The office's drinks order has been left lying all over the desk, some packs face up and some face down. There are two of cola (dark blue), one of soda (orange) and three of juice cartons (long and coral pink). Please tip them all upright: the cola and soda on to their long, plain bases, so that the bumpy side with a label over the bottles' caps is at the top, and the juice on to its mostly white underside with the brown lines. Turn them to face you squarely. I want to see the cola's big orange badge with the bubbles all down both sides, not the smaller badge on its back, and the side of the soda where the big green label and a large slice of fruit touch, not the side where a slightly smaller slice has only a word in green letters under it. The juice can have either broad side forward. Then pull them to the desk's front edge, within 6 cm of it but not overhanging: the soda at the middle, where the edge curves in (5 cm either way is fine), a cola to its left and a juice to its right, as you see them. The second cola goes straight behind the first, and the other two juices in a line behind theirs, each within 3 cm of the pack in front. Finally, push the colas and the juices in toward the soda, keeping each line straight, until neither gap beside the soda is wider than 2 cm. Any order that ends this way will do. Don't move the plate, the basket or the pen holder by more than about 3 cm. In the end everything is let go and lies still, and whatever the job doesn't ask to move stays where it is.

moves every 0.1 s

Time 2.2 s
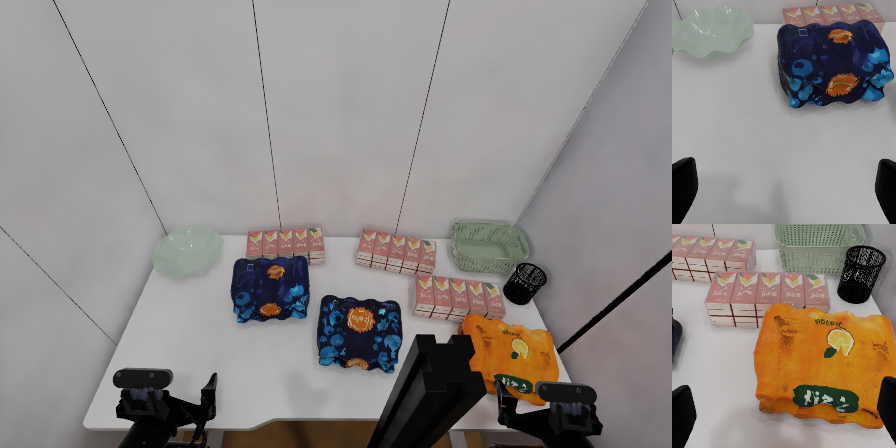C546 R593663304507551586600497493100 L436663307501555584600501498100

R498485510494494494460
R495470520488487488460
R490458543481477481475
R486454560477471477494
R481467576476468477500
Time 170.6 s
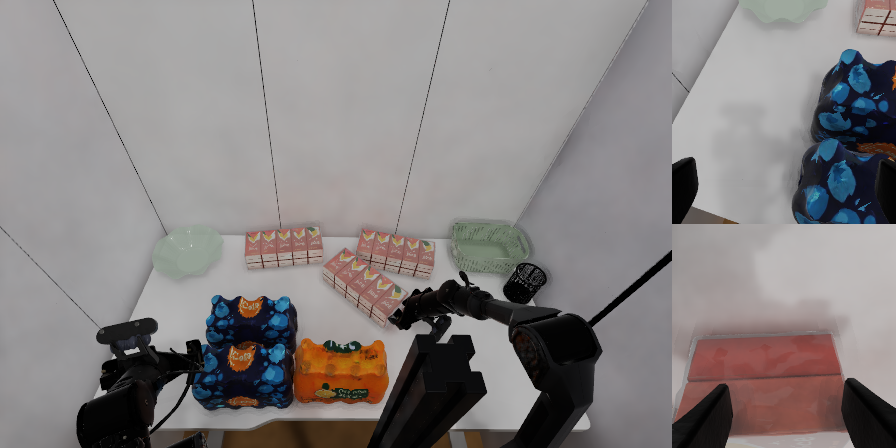C546 R549710368464587533432499427060 L425658316479573566596502529100

hold
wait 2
R499480501501498502500
R499461501502496503500
R494454510508480498539
R488456519515466492539
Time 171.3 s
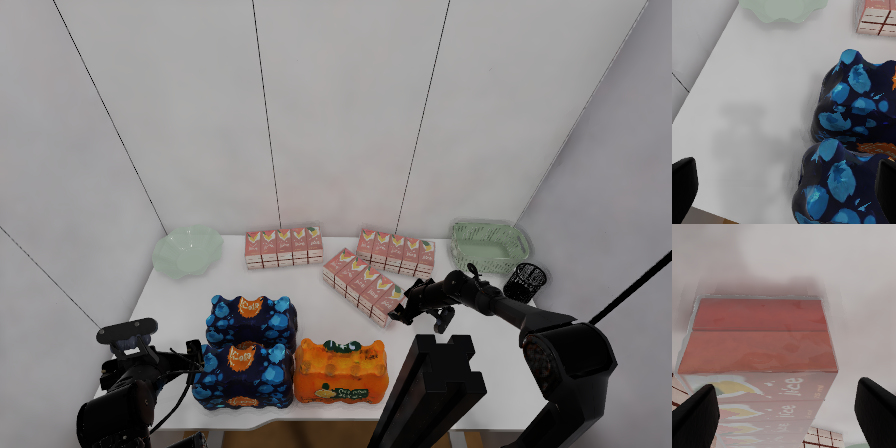C546 R547699369460586531442502419084 L425658316479573566596502529100

R484470523519454487524
R483481524521450485506
R482491522521449484500
R481494521521448484500
R481495521521448485500
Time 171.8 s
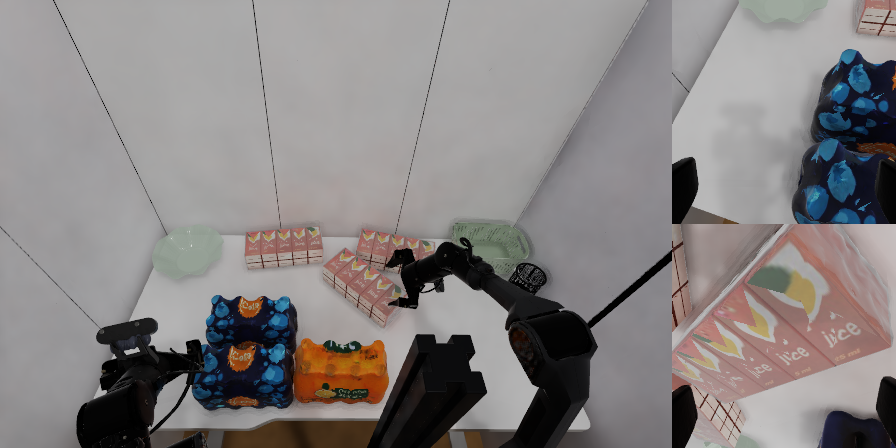C546 R542692378456586528501531405099 L425658316479573566596502529100

R482495520522448485500
R484497519522448485500
R484497518522448485500
R485498518522447486500
R486499517522447486500
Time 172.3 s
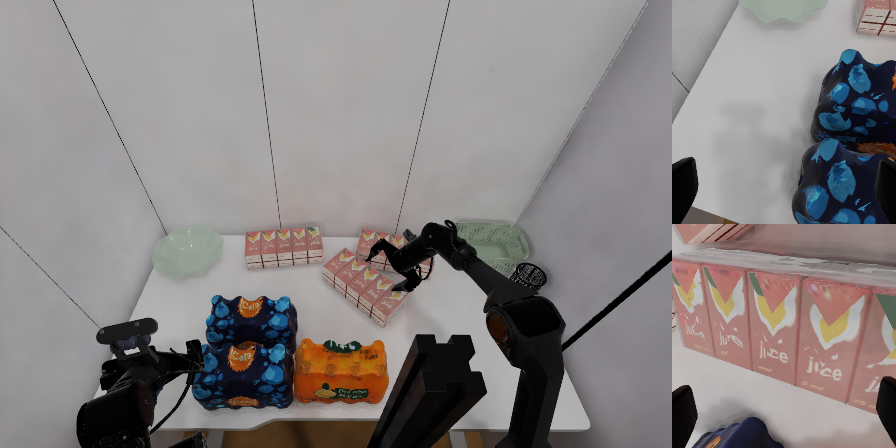C546 R535690386456588520572547450099 L425658316479573566596502529100

R488500516522447486500
R488500516522447486500
R489500515522447487500
R490501514522447487500
R491504513521447488500
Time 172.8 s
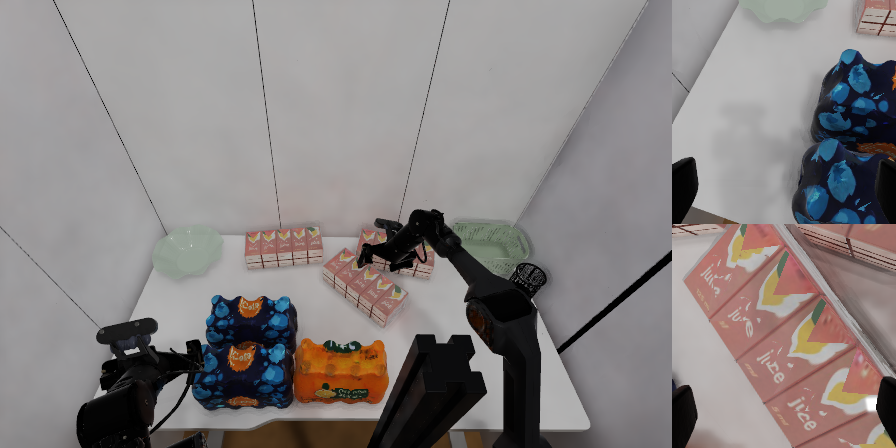C546 R532690392460590514590536526099 L425658316479573566596502529100

R491507513520446487500
R493517509513458490500
R495526506507470493500
R496521503502484496500
R496512502501492498500
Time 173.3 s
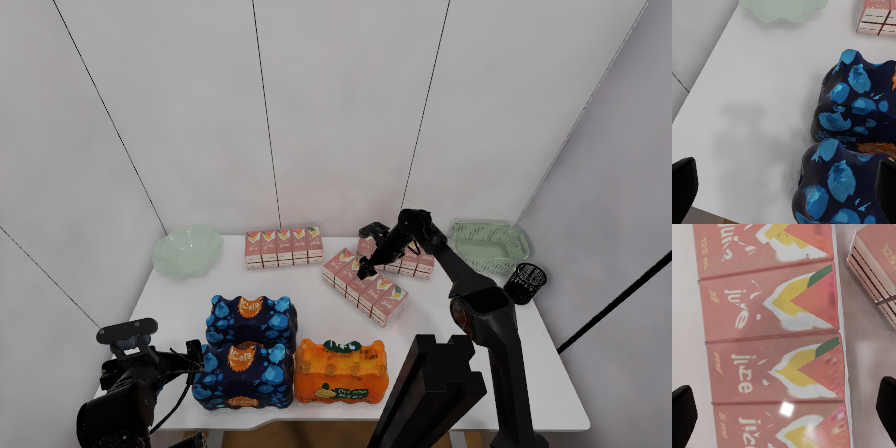C546 R531697395464593507571522567099 L425658316479573566596502529100

R496502502502497500500
R496498502502498501500
R496498502
R496499502
R496499502
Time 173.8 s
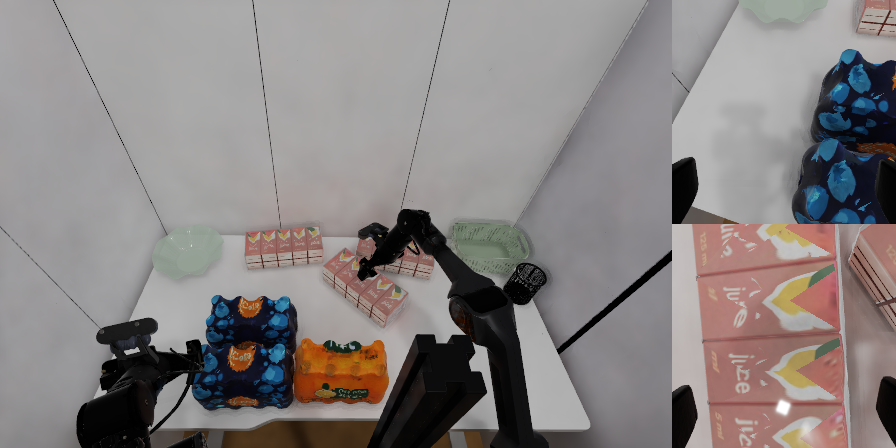C546 R531698395465593507569521569099 L425658316479573566596502529100

R497499502
R498500501
hold
hold
hold
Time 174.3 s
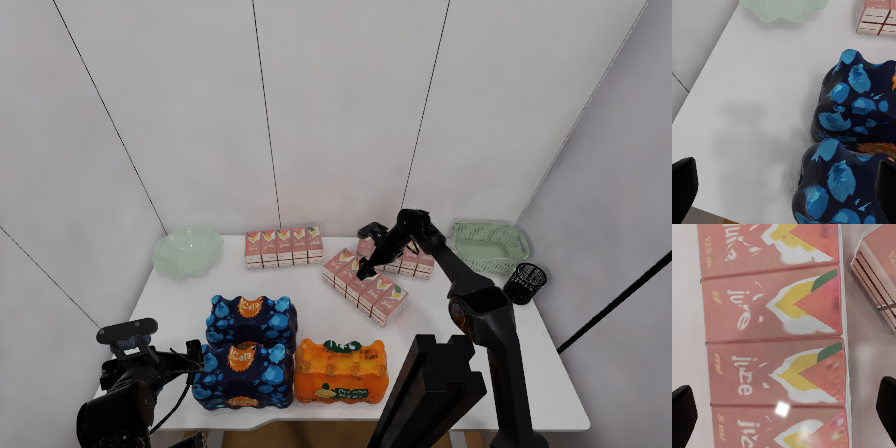C546 R531697395464593507569521570099 L425658316479573566596502529100

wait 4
R498512500
R496524500
R495530499499499499500
R495531498
R487523487497497500500
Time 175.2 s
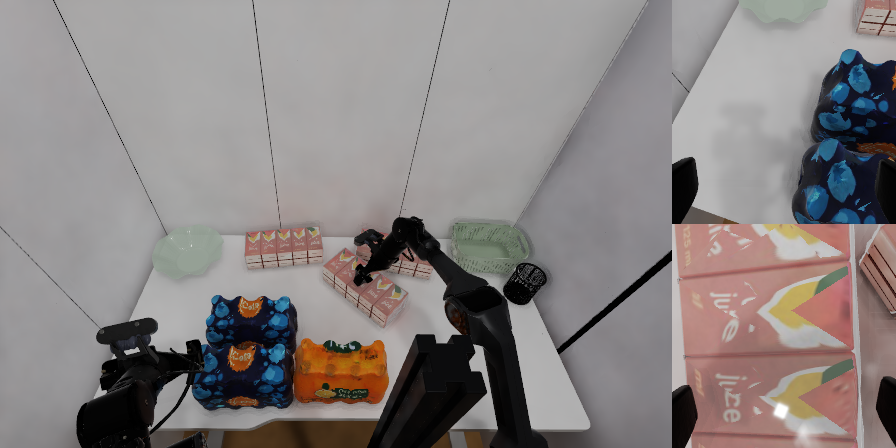C546 R529706395464593507568521570099 L425658316479573566596502529100

R478516477495497502500
R480509479495497502500
R486511479495497500500
R487517475493496498500
R485517470497495493500
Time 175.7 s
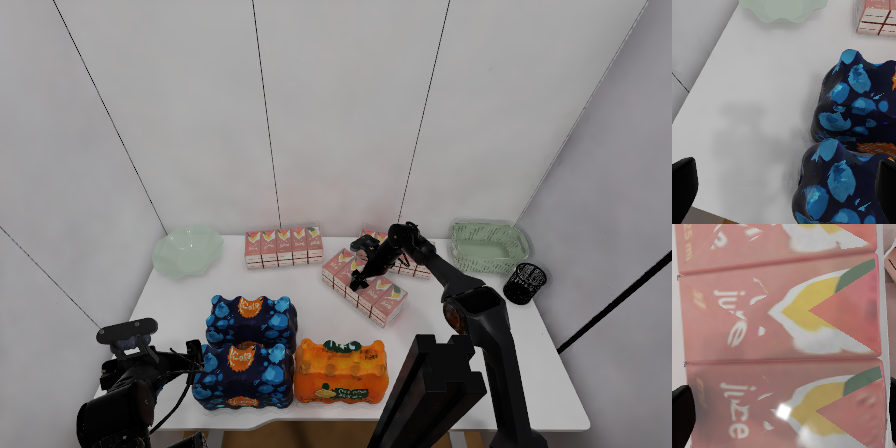C546 R526708393464593508568520571100 L425658316479573566596502529100

R483516466502494489500
R480513463505495485491
R481511462507495483491
R483511465509496481490
R486511467510497481493
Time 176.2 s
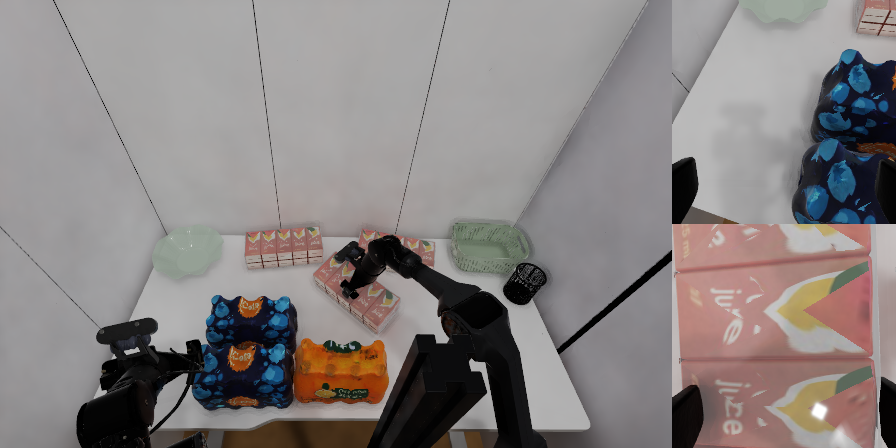C546 R520706387477595521568500573091 L425658316479573566596502529100

R488511471511498481491
R490511473511499481493
R491511475512500481491
R492510478513500482493
R493509481512500484491
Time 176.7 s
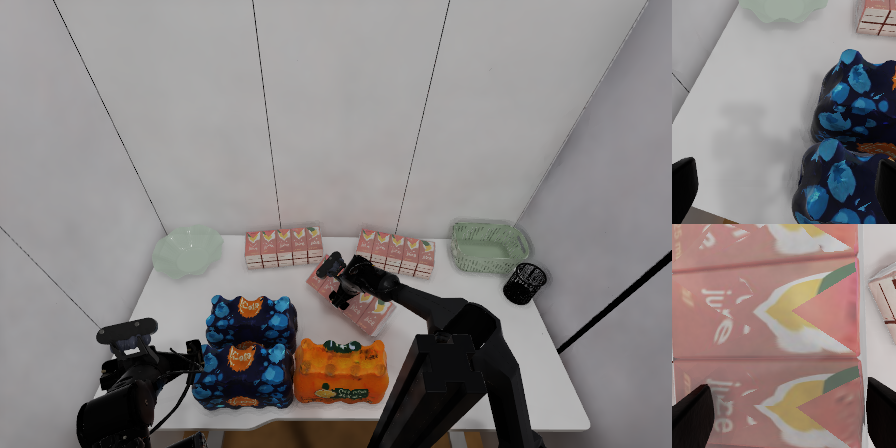C546 R515702382500589545564465569078 L425658316479573566596502529100

R494509483511501485493
R496508486507501490490
R498507489503501493493
R498505490501501496488
R498502490500501497491
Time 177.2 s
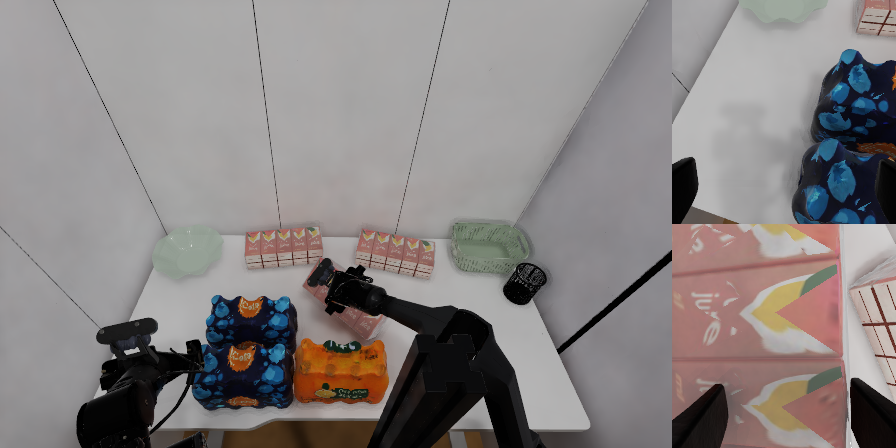C546 R513700379507583555560453565063 L425658316479573566596502529100

R495501487500501497490
R492501485499501498494
R488501482499501499491
R487501481499501499493
R490503484
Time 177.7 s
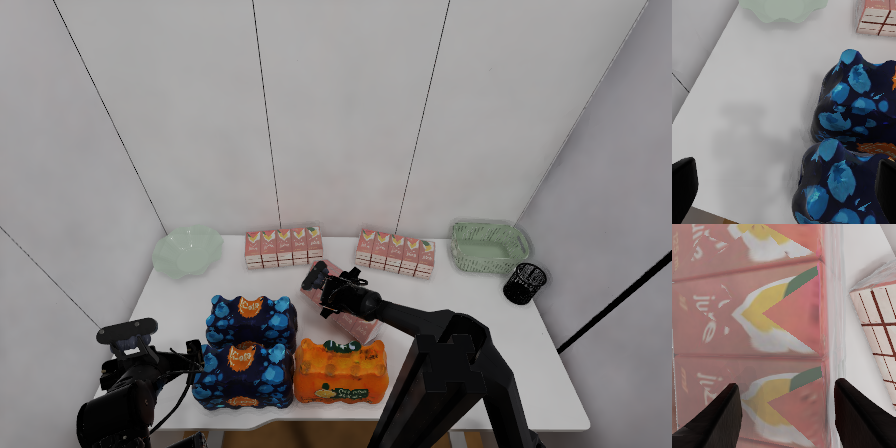C546 R509698376508583556558451564050 L425658316479573566596502529100

R491506486
R494507488
R496508490
R498508492499503499500
R500509493499503499500
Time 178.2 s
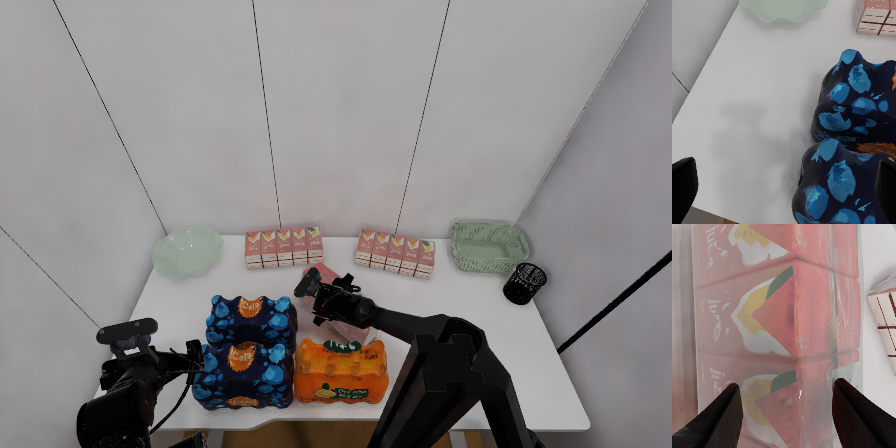C546 R504700371507583555558452566049 L425658316479573566596502529100

R501503495499503499509
R504494499501503499509
R507492503501504499500
R507493503501503499500
R506494503501503499500
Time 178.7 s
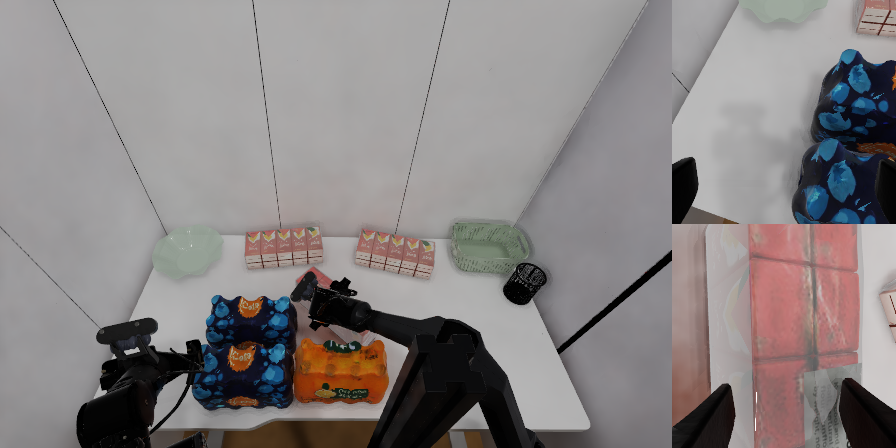C546 R503700369507584554558453566057 L425658316479573566596502529100

R506495503
R506495503
R506495503
R505496502
R503497502
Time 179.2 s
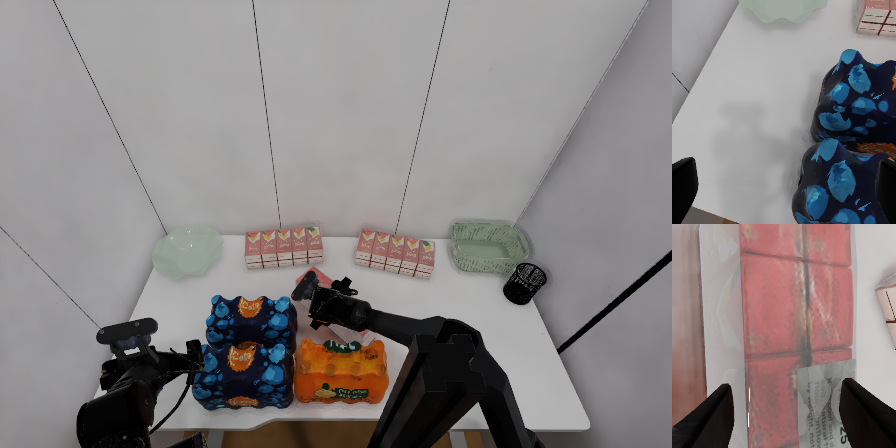C546 R504700369509584554559452565058 L425658316479573566596502529100

R502497502
R502497502
R502497502
R502498502
R502498502
R502498502
R501498501
R501498501
R501498501
R501499501
R501499501
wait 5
R500483501
R500467500
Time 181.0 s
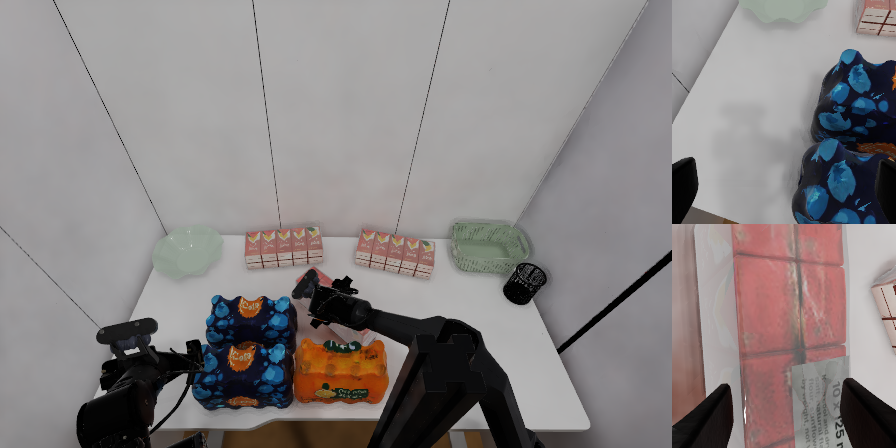C546 R504699369509584554560452564058 L425658316479573566596502529100

R504464502489501507535
R509470503478503514535
R504483501470500522521
R495492496466496526500
R487509492473494520500
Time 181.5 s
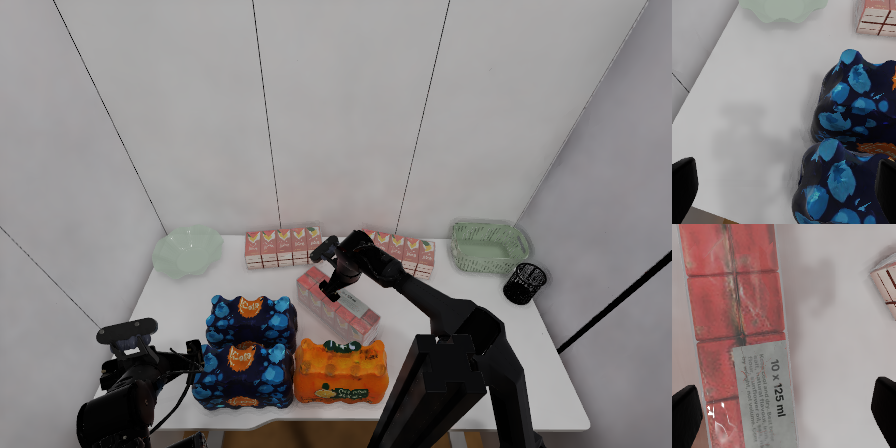C546 R511683374495595532571480568093 L425658316479573566596502529100

R483524491480494512500
R483529490488495504500
R484524490493496502500
R486515491496497502500
R486510492497497502500
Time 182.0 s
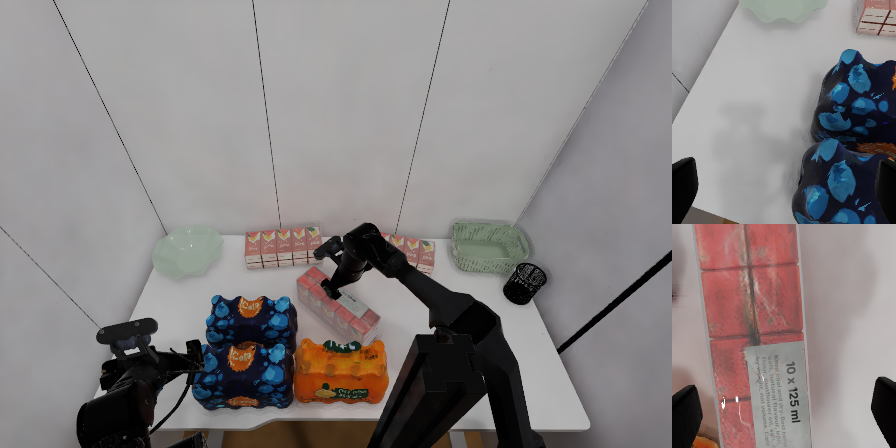C546 R510687374487597518571497571093 L425658316479573566596502529100

R487510493497497502500
R487510493497497502500
R488509493498497502500
R491506496
R495503498
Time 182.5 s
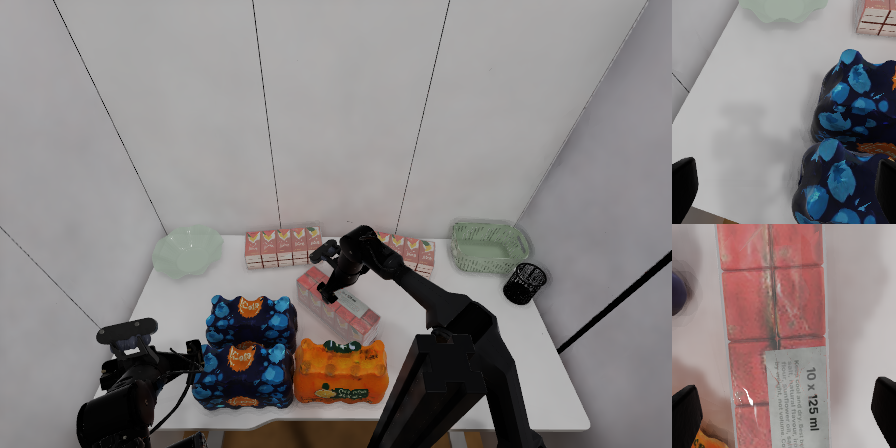C546 R507689372484598515569499573093 L425658316479573566596502529100

R498503500
R500503500
hold
hold
hold
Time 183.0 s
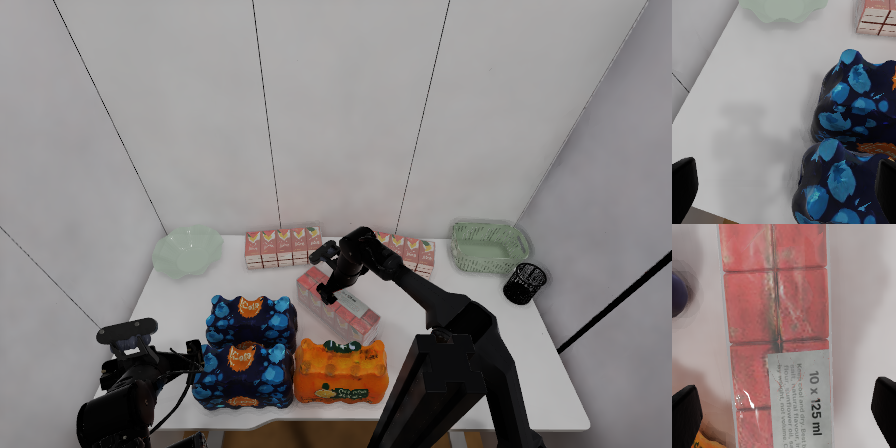C546 R507690372484598515569500573093 L425658316479573566596502529100

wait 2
R500509500
R499519500499500499500
R499526500498499498500
R498528500498499498500
R499524500
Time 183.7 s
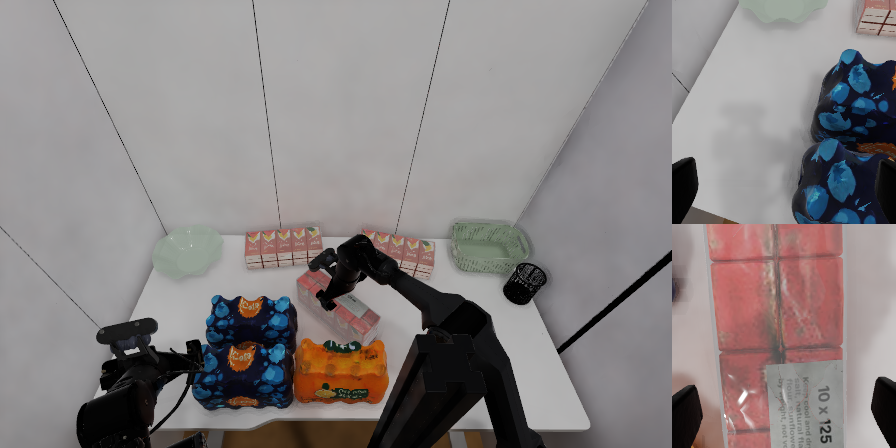C546 R507698372486598513568500573093 L425658316479573566596502529100

R499518500
R499510500
R499505500
R499501500500499500460
R499500500499499500460
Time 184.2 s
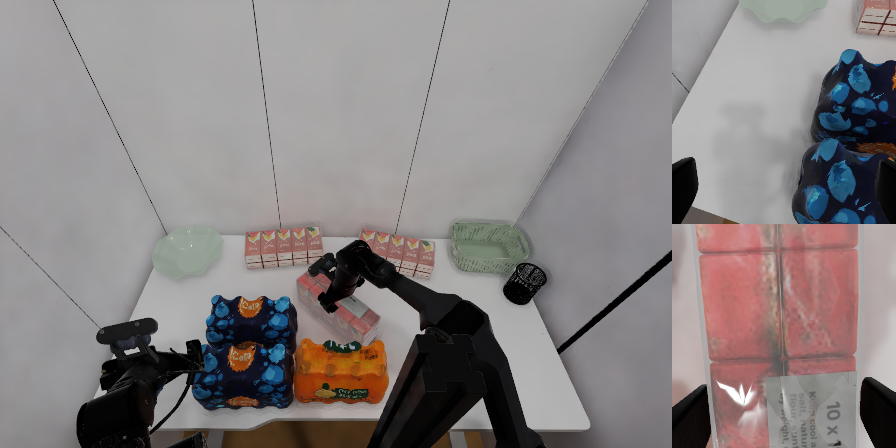C546 R507702372486598513568500574075 L425658316479573566596502529100

R499500500499500500460
R500500501500500499460
R500495500500500499460
R500491500500500500460
R511491498500497500490
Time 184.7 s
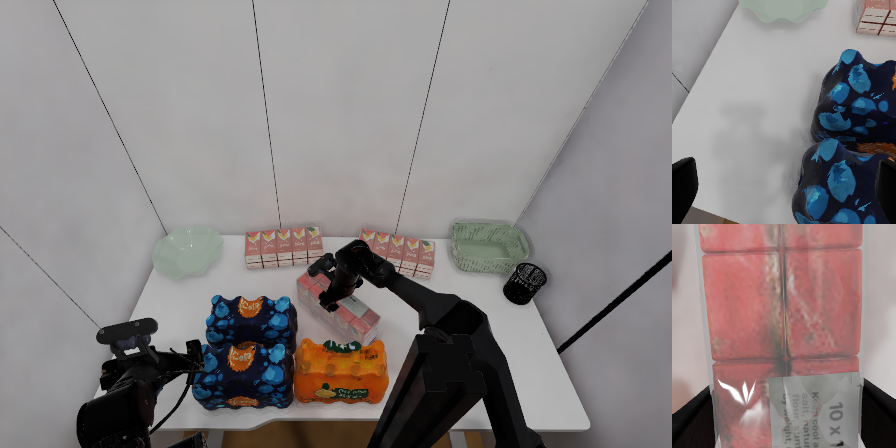C546 R507702372486598512567500574070 L425658316479573566596502529100

R523492495500494500490
R535493490500490500490
R544493489500489500490
R546493490500490500490
R547492491500490500490
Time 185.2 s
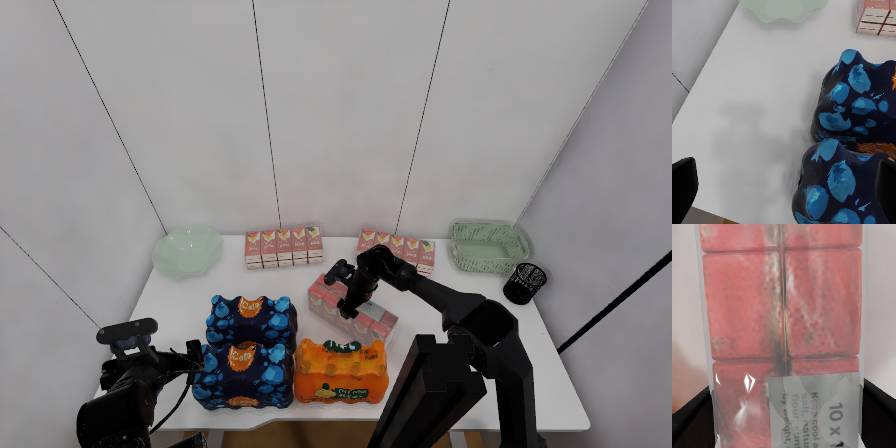C546 R516702367484598510557501582070 L425658316479573566596502529100

R548492490501489500490
R545493491501490500490
R545492490501489500490
R545492490501489500490
R543492490501489500490
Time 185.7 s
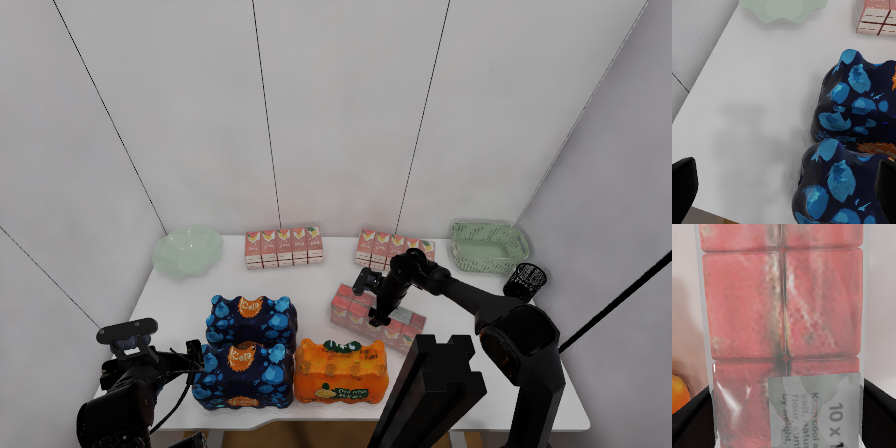C546 R535702362482598506541502591070 L425658316479573566596502529100

R544492490501490500490
R545492489501489501490
R542492490502489501490
R543492489502489500490
R543491488502489500490
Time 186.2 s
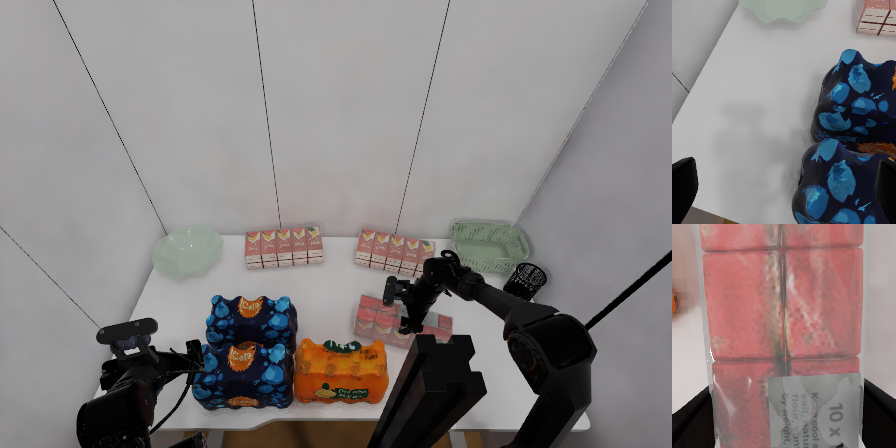C546 R552702357481598503526502597070 L425658316479573566596502529100

R540492489501489500490
R541491489501489501490
R543491487501488501490
R540491486501488500490
R540491483501488500490
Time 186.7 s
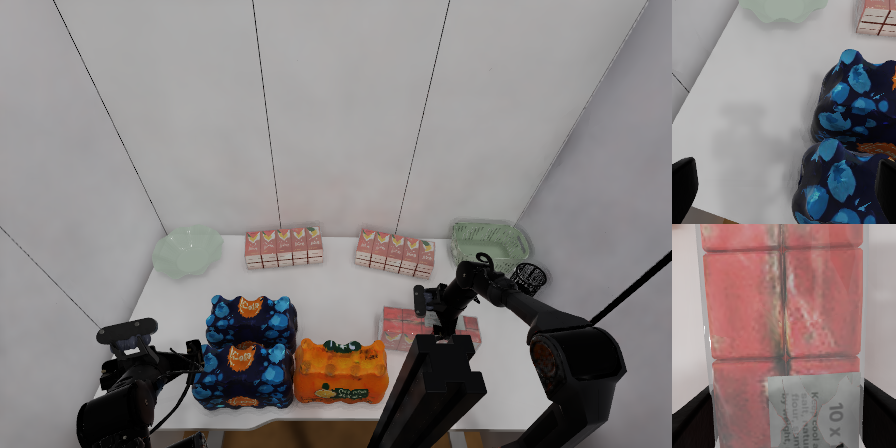C546 R568702353480598500511502599070 L425658316479573566596502529100

R540491481501487500490
R536491482501488500490
R518491474501492500490
R502491465501496500490
R491491458
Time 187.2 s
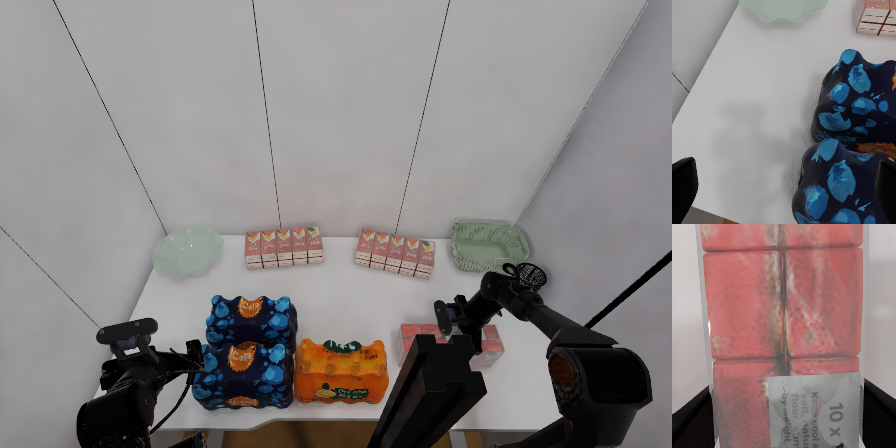C546 R577702343480598497499502600070 L425658316479573566596502529100

R487491456
R486491457
R488490462
R488490467502502501490
R488490474503502501490
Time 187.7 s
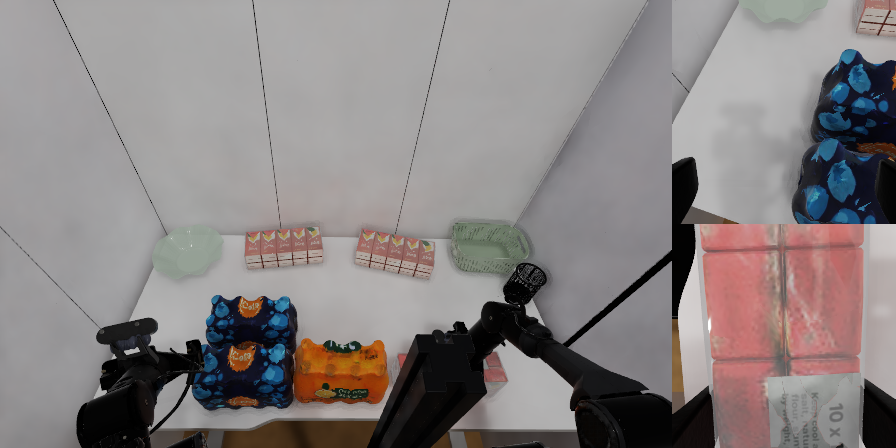C546 R573702325481598495497504600070 L425658316479573566596502529100

R489489480503502501490
R492489490503502502490
R491489495504502502490
R489488497504502502490
R489488498504502502490
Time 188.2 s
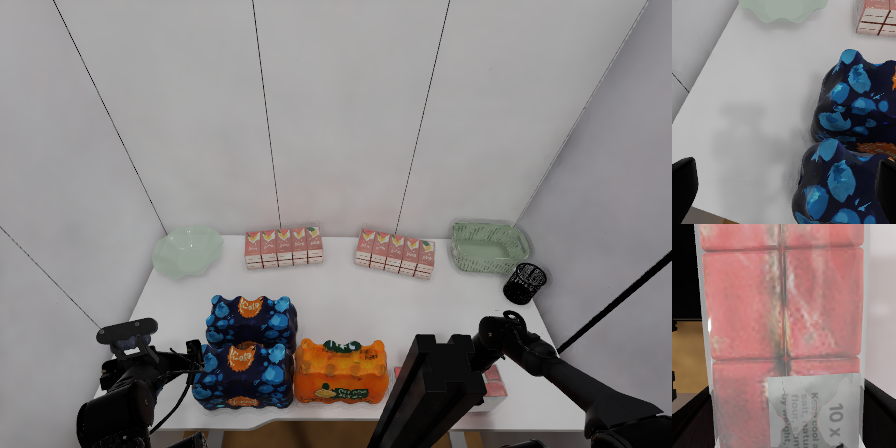C546 R570702318481598495497505600070 L425658316479573566596502529100

R491491501504503502490
R494494503504502502490
R495494505504502502490
R497496508504502502490
R498497509504502502490
R498499511504502502490
R498499511504502502490
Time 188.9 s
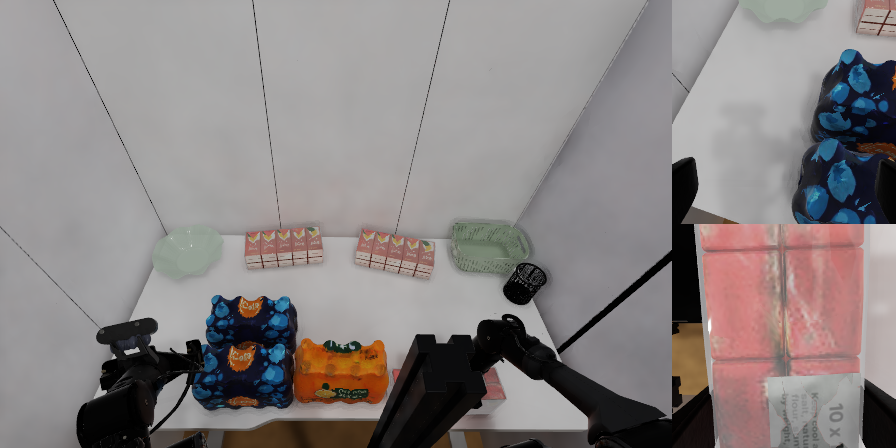C546 R569702317481598495497505600070 L425658316479573566596502529100

R498498510504502502490
R498498510504502501490
R498498510504502501490
R498498510504502501490
R498498510504502501490
R498498510504502501490
R498499509503501501490
R498498507503501501490
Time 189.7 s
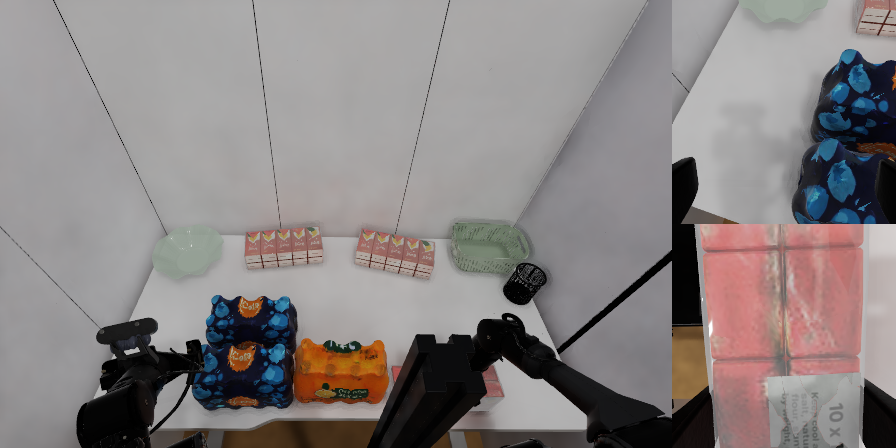C546 R569702319480598497499503600070 L425658316479573566596502529100

R499498503
R500498502
R500498502
R500499502
R500499502
R500499501
R500499501
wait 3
R500499501500499500514
R500499501500499500513
R500499500500500500510
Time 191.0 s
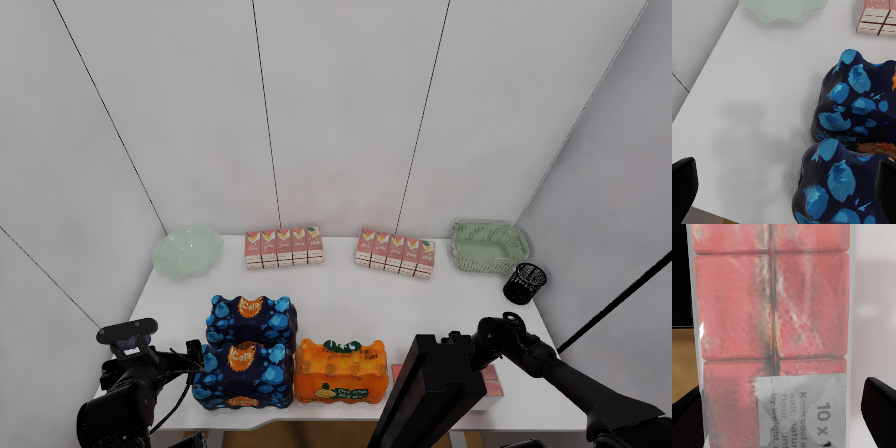C546 R568701321480598500498500600082 L425658316479573566596502529100

R500501495
R501502495
R501502495
R501502495
R501502495
R500481495
R500461496
R501450522500508498507
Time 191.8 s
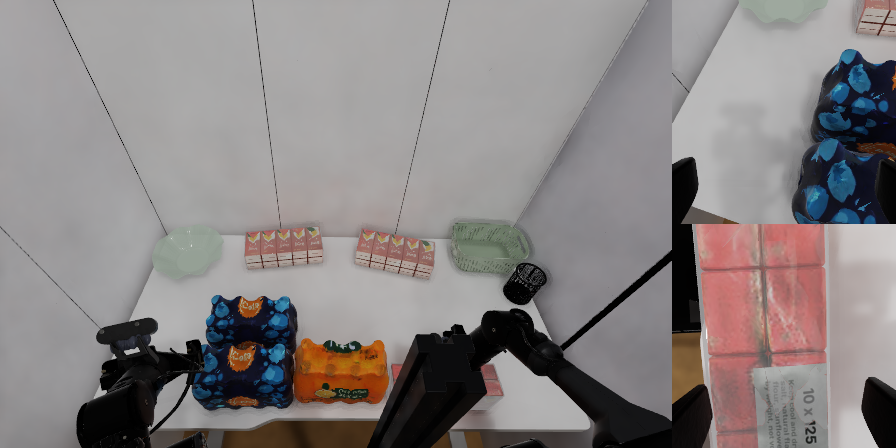C546 R568695322478598501501499600082 L425658316479573566596502529100

R504452544501517495507
R505466563502526494500
R506479574503531493500
R506489580504533494500
R505494583505534496500
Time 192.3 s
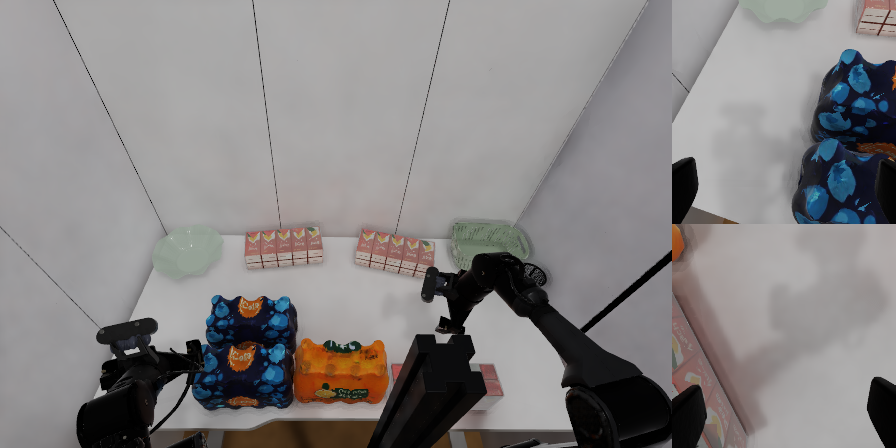C546 R568678354487598518539489591089 L425658316479573566596502529100

R504498586508534498500
R504500589510535499500
R504503590511536501500
R505506590512536502500
R505510589514537505500
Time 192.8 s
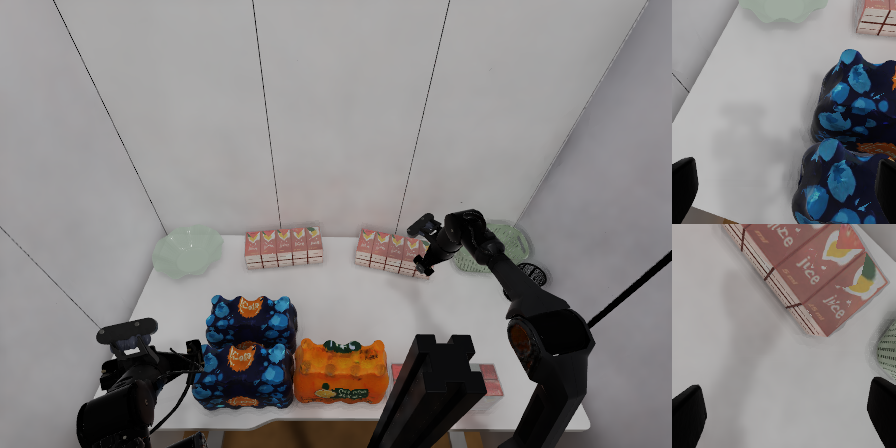C546 R569678393499593537579478557089 L425658316479573566596502529100

R505513589516537507500
R506518589519538510500
R507521589521539512500
R509529586524541516500
R511535583527542519500
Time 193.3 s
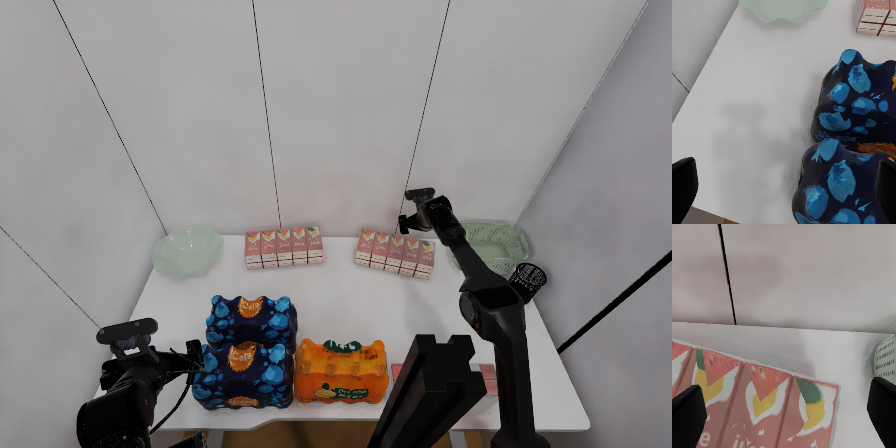C546 R570686431512579561599487498089 L425658316479573566596502529100

R510541557520531515500
R508544531511519509500
R506529512504508502500
R504513506502503499500
R503502503
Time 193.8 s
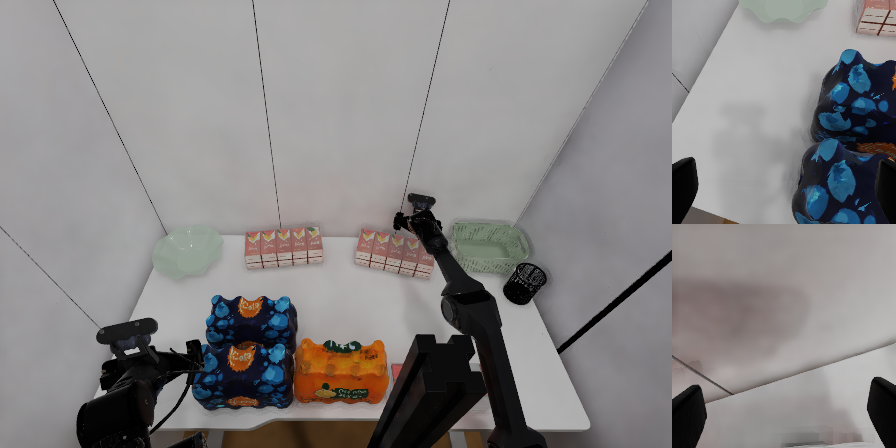C546 R571699442518572567596500474089 L425658316479573566596502529100

R503499501
R503501500
R503502500
R502503499
R501503499
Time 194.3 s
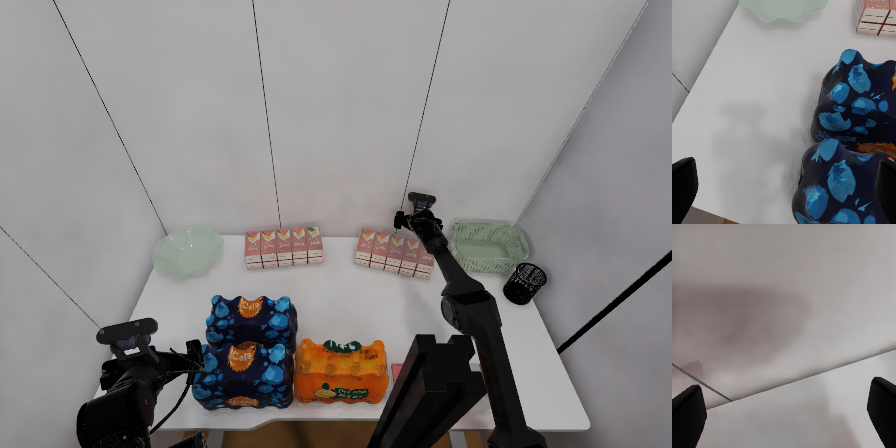C546 R572698443519571568597500474089 L425658316479573566596502529100

R501503499
R501503499
R500503499
R500503499
R500503499
R500502499
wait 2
R501511501
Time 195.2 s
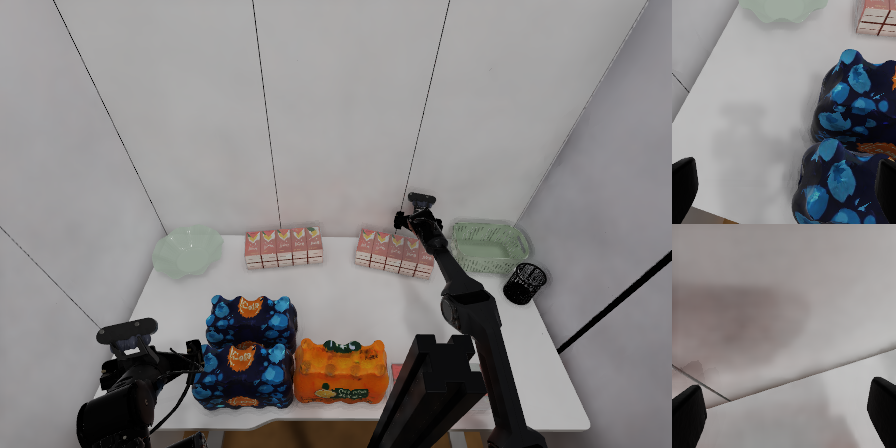C546 R572699443519571568597499474089 L425658316479573566596502529100

R502521503
R502527504500500501500
R501527506
R501528504
R500529502
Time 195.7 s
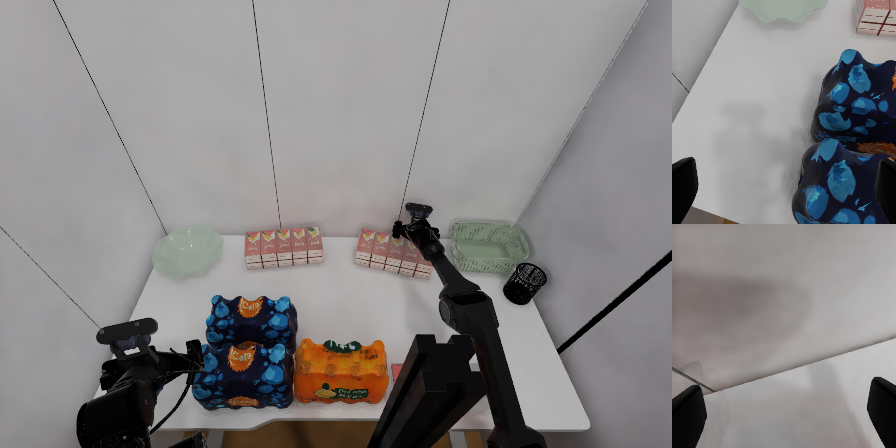C546 R573710443519571567597498474089 L425658316479573566596502529100

R498525488499502504500
R496527471494504505500
R497529467491505505500
R494534462488506506500
R490540457486505507500
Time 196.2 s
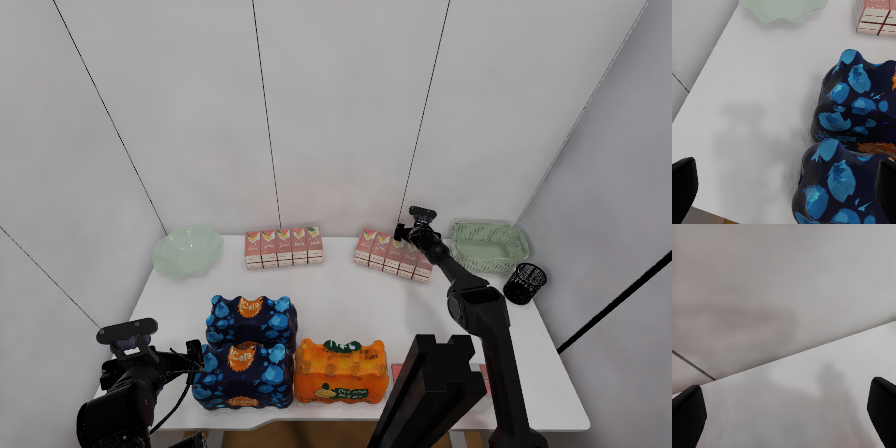C546 R573709438517571569596505472089 L425658316479573566596502529100

R487545452484505508500
R485548449483505508500
R482549448480505509500
R479550448478506510500
R477552446477506511500
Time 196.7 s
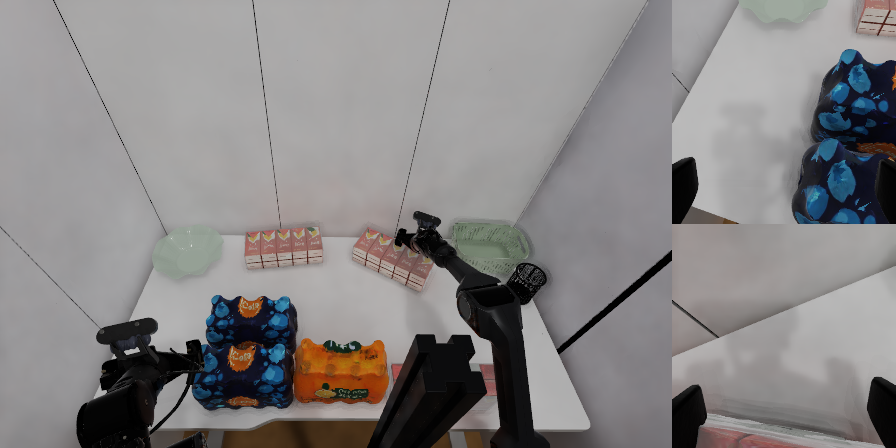C546 R571708430512576564594512468089 L425658316479573566596502529100

R480551453479505508500
R479553451478506508500
R481553456479504505500
R480552454478505507500
R479553452476506509500
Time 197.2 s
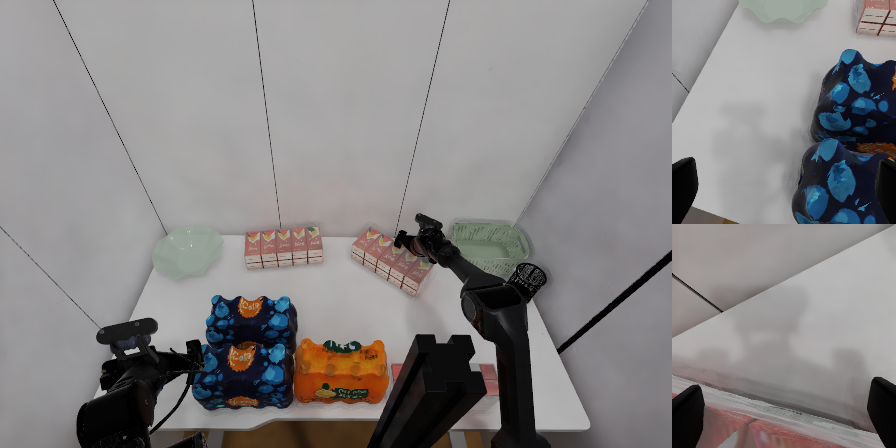C546 R569708424506581559591520463089 L425658316479573566596502529100

R480553454477505507500
R479553453476505508500
R479552452476506510500
R478550450473508511500
R477548449471510512500
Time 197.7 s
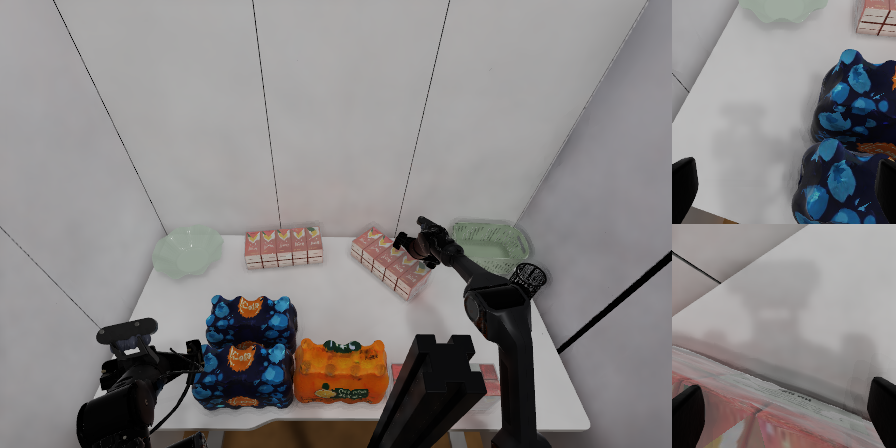C546 R566709419499586551585527456089 L425658316479573566596502529100

R476545449470511511500
R476545449469511510500
R475542448470513508500
R474541446470516506500
R472537446472516504500
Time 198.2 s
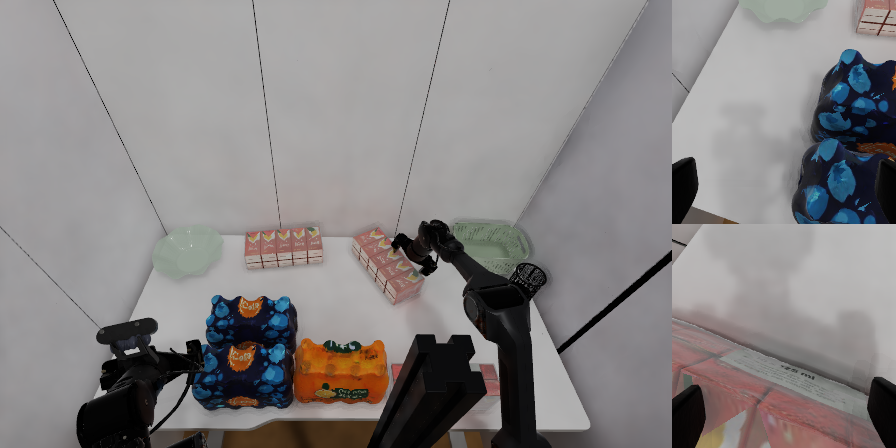C546 R562709412494593537572530438089 L425658316479573566596502529100

R471534446474515503500
R473534450477511501500
R475535454480507501500
R481534461482502500500
R487533466484500499500
